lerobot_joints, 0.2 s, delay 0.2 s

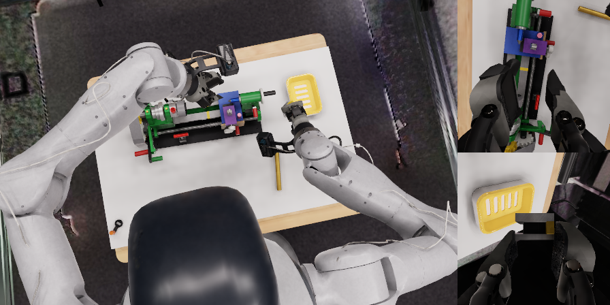R joints -82 -27 58 -122 -106 -31 45, 407 -284 173, 68 1 -73, 72 18 67, 34. L joints -1 -75 -5 -73 4 -27 -60, 459 -81 319, -1 -52 -85, -99 -12 8, 22. Camera 155 -49 1361, 14 -3 -99, -20 -98 0
{"right_j1.pos": -82.4, "right_j2.pos": -27.3, "right_j3.pos": 57.8, "right_j4.pos": -122.3, "right_j5.pos": -106.3, "right_j6.pos": -31.2, "right_j7.pos": 45.4, "right_grip.pos": 28, "left_j1.pos": -0.5, "left_j2.pos": -75.1, "left_j3.pos": -5.2, "left_j4.pos": -72.8, "left_j5.pos": 3.9, "left_j6.pos": -26.8, "left_j7.pos": -59.6, "left_grip.pos": 18}

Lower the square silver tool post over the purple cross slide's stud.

{"right_j1.pos": -70.6, "right_j2.pos": -35.4, "right_j3.pos": 48.0, "right_j4.pos": -123.1, "right_j5.pos": -115.7, "right_j6.pos": -48.8, "right_j7.pos": 48.2, "right_grip.pos": 0, "left_j1.pos": -0.5, "left_j2.pos": -75.1, "left_j3.pos": -5.2, "left_j4.pos": -72.8, "left_j5.pos": 3.9, "left_j6.pos": -26.8, "left_j7.pos": -59.6, "left_grip.pos": 18}
